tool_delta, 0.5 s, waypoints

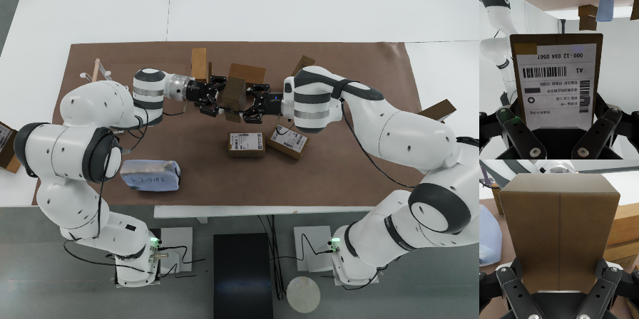R -16 892 567, -92 31 25, 26 0 96, 79. L -28 880 572, 97 -2 -24, 24 -1 97, 88. Camera 1135, -1 93 37, 100 1 0

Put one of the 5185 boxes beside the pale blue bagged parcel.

R500503499500500500459 L505502498502500498501
